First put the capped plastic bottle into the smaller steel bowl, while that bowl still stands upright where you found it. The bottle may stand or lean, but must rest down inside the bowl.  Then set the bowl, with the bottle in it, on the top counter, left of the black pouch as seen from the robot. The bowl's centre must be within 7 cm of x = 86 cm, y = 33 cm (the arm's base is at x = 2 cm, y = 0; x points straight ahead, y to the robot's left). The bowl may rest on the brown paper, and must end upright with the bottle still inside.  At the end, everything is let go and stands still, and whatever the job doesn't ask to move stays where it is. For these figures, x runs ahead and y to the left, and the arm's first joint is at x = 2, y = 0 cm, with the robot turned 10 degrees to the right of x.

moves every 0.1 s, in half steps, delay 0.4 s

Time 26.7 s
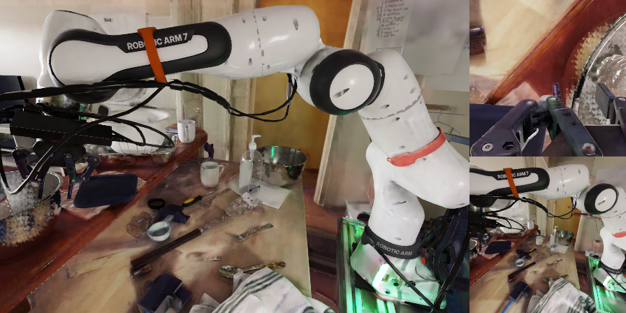C523 R408572350476596486418472450045e544507364

R503502503
R504500501
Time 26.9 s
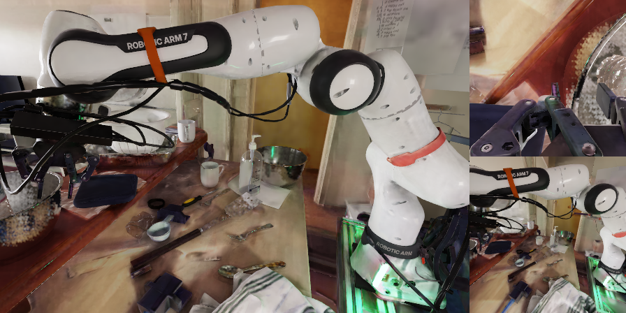C523 R408572350476596486418472450046e544507365

R504500501
R504498501
R509476503
R513454506
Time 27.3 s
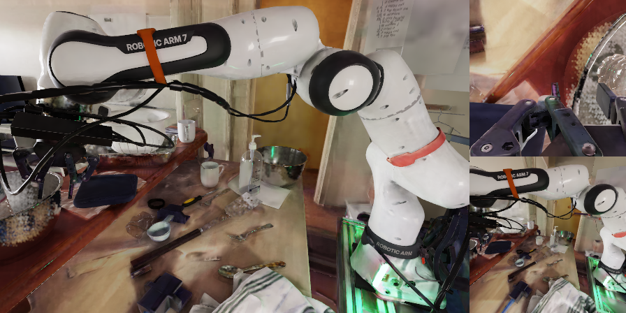C523 R408572350476596486418473450046e544507365

R520424511
R529402514
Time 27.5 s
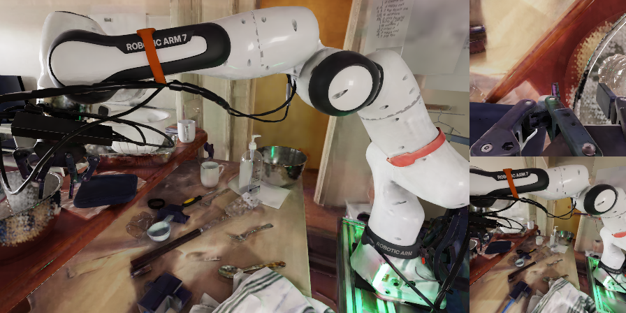C523 R408572350477596486418473450046e544507365

R533398515
R533402515
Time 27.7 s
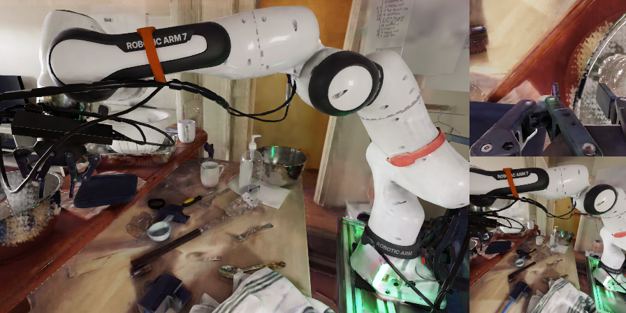C523 R408571351477596486418473450046e544507365

R526436511
R519466506
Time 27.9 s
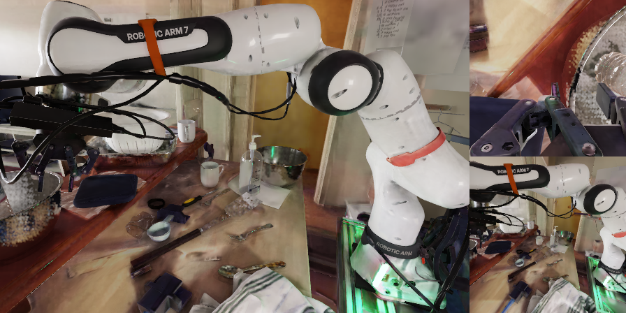C523 R409565351477596486418473449046e544506365

R513492504
R509502503
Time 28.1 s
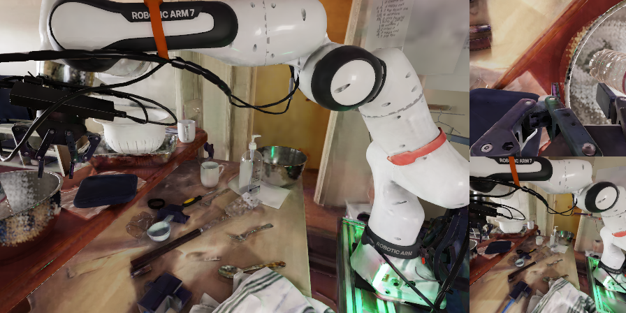C523 R410559352477596486418473449046e545505366

R509504503
R508504503
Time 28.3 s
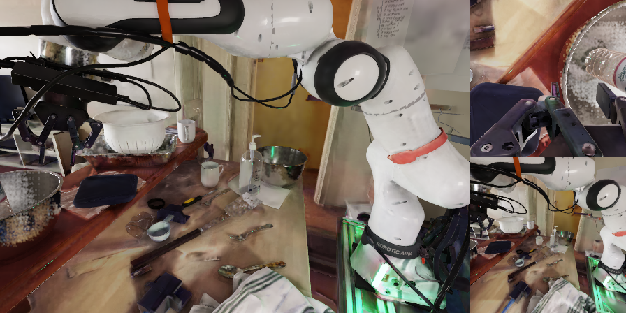C523 R411553353477596485418472449046e547503366

R508504503
R508502503
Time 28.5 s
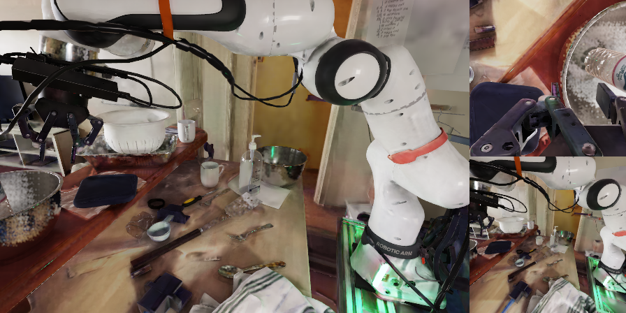C523 R412552353477596485418472449046e547503366

R508500503
R506498502
R504496499
R503496499
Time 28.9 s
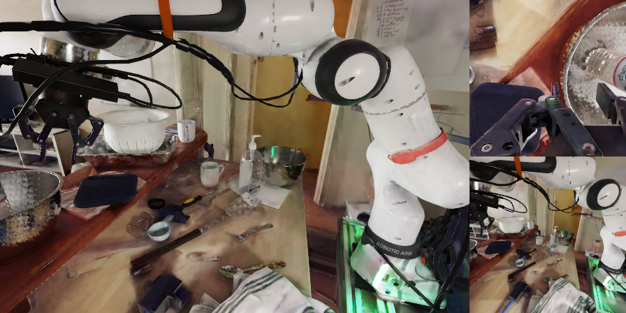C523 R412553353477596485418473449046e547503366

R501496496
R499498496
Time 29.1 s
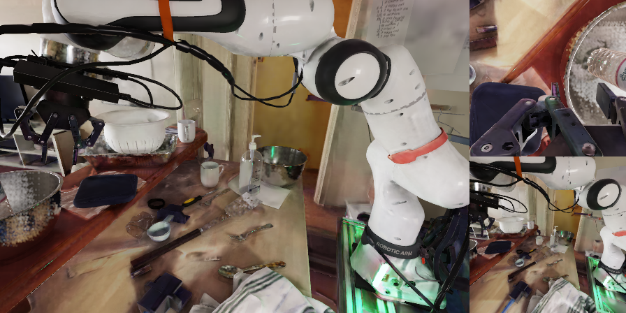C523 R412553353477596486418473449046e547503366

R497500497
R497502497
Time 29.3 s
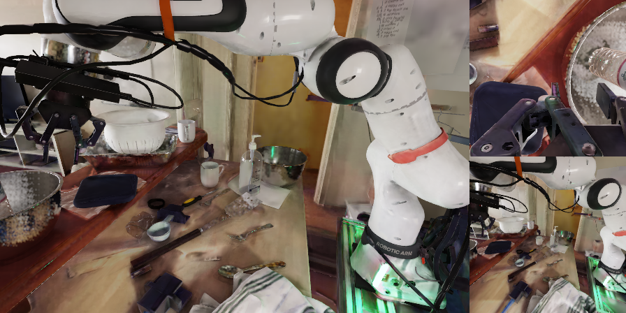C523 R413553354478596486418474449046e547502366

R496502499
R496500501
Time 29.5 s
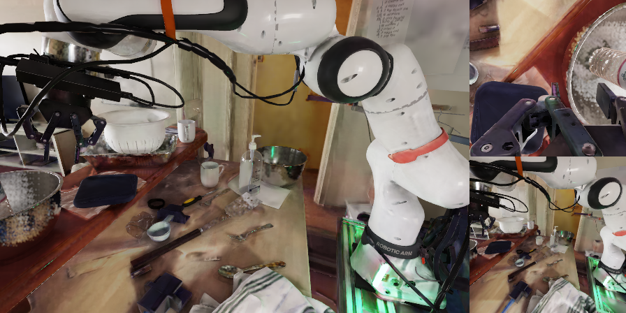C523 R413553354478596486418474449046e548502366

R496500501
hold
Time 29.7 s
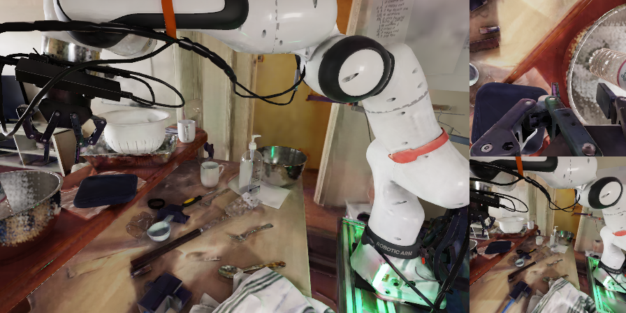C523 R413553353478596486418474449046e548501366

hold
hold
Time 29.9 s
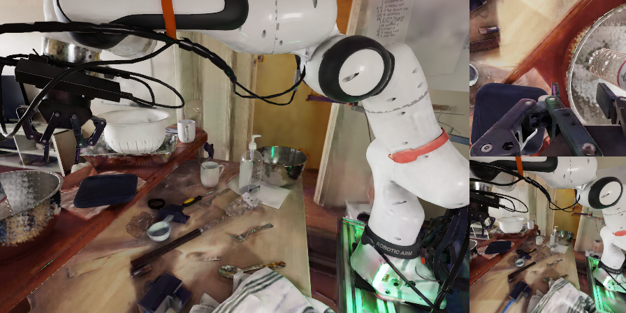C523 R413553353478596486418474450046e548501366

hold
hold
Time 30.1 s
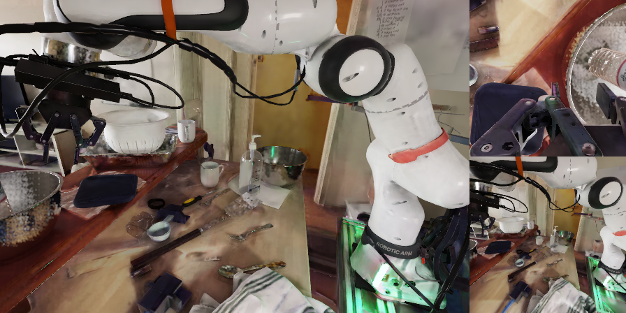C523 R413553353477596486418473450046e548501366

hold
hold
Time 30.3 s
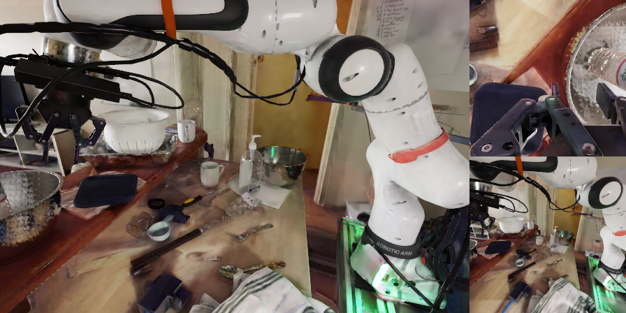C523 R413553353477596486418473450046e548501366

hold
hold
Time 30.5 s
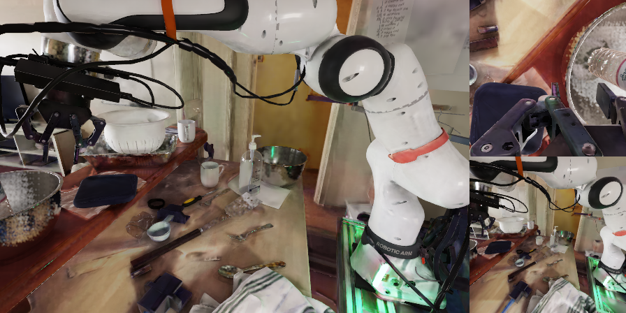C523 R413553353477596486418473450046e548501366

hold
hold
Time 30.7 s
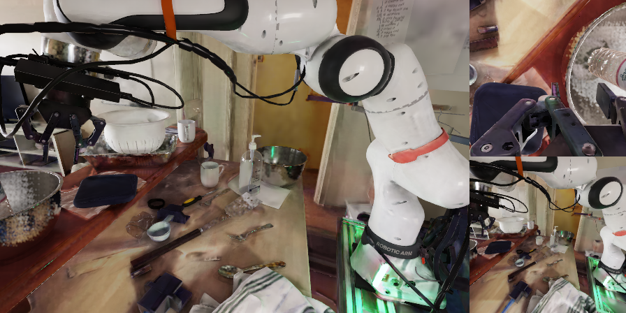C523 R413553353477596486418473450046e548501366

hold
hold
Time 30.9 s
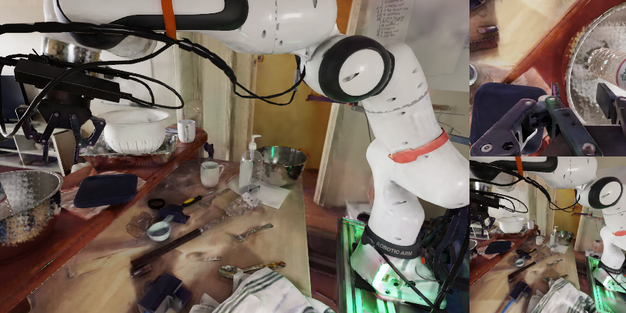C523 R413553353477596486418473450046e548501366

hold
hold
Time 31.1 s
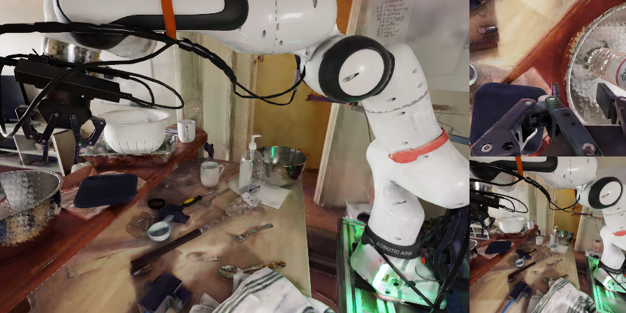C523 R413553353477596486418473450046e548501366

done
